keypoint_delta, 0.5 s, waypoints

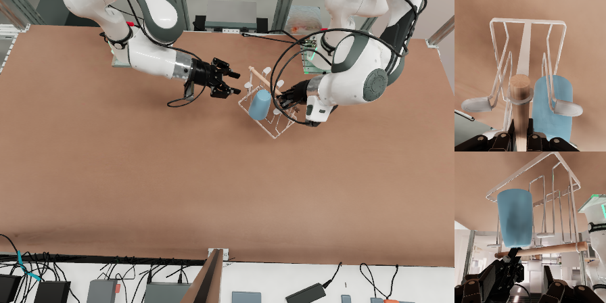R 44 675 485, 91 41 0, 0 0 100, 63. L 203 717 463, -37 82 43, -74 1 -67, 16. Camera 1030, 1 94 33, 100 -1 0

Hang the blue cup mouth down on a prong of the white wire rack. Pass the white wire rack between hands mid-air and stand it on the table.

R434445500451568509459567474 L420502533477498441436499432
